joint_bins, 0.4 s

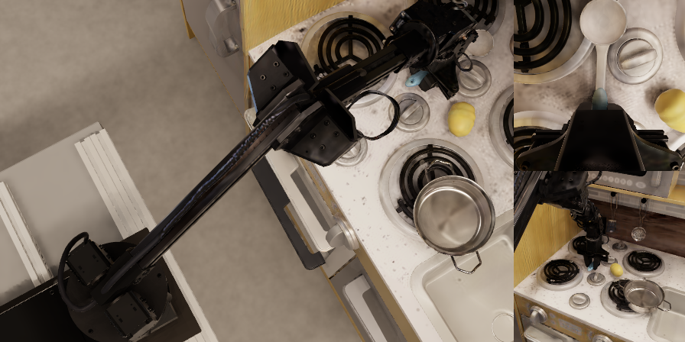R joints 10 61 -31 -1 55 9, 454 82 19, 5 0 -100, 3 -100 0, 16. Camera 97 -109 923, 11 20 -97, 87 -49 0

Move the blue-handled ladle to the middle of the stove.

128 128 126 128 129 128 43
